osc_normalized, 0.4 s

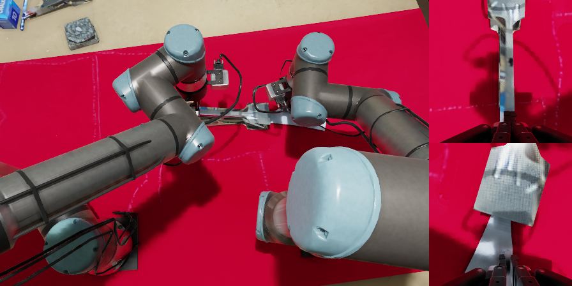R 369 -248 36, 0 0 -100, 97 25 0, 9. L 349 29 117, 0 0 -100, -100 2 0, 1. Camera -14 -5 945, 30 -1 -95, -7 -100 -1

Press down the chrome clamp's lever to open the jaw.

[-0.001, 0.019, -0.020, 0.000, 0.000, 0.000, 1.00, 0.000, 0.000, 0.000, 0.000, 0.000, 0.000, 1.00]
